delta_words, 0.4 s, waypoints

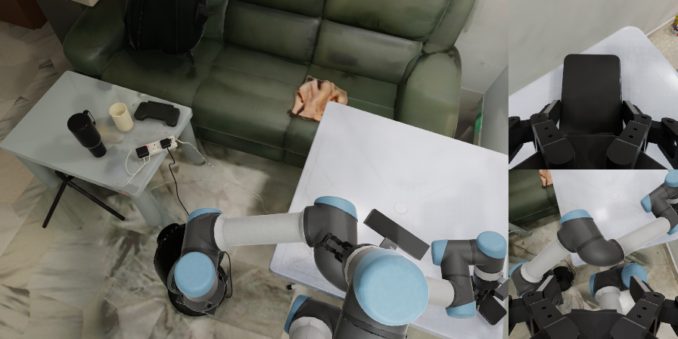R 186 700 189, 13 93 35, 81 11 -58, 85. L 752 1328 233, 27 89 -38, -82 0 -58, 71. Camera 1645, 0 88 47, 100 0 0

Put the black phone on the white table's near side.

R near 1 tipaway 0 L right 1 down 7 away 1 tipaway 0 close 19
